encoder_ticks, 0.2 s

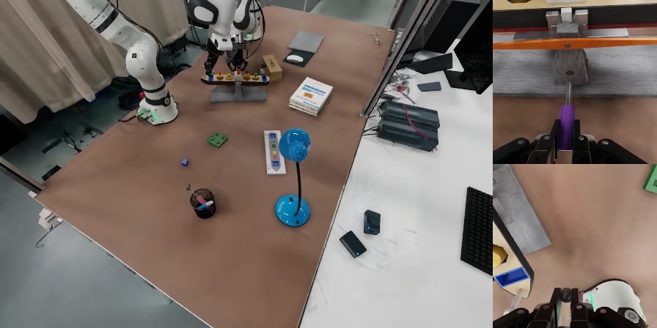R joints 35 -30 -2 -152 5 103 22, 213 -353 233, -34 -10 -94, 19 -98 4, 15. L joints -30 35 -38 -123 128 157 -119, 208 -71 48, 33 -55 -77, -86 -52 0, 16. Camera 856 -1152 849, -28 52 -81, 88 47 -1
2448,1707,2025,316,2102,3222,2300,15,1701,2446,1616,647,3500,3833,691,16

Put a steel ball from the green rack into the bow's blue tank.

2539,1777,2078,345,2140,3232,2231,0,1701,2446,1616,647,3500,3833,691,0
